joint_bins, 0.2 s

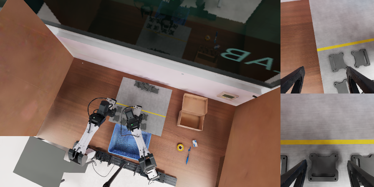R joints 39 115 97 -47 21 33, 409 15 150, 53 -1 -85, 3 -100 3, 63. L joints -6 86 77 -46 2 3, 391 208 223, 56 -9 -82, -15 -99 1, 63. Camera 228 -86 1475, 25 10 -96, 31 -95 -1

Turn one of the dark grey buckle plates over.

124 126 134 119 126 126 174 128 128 128 128 128 128 175
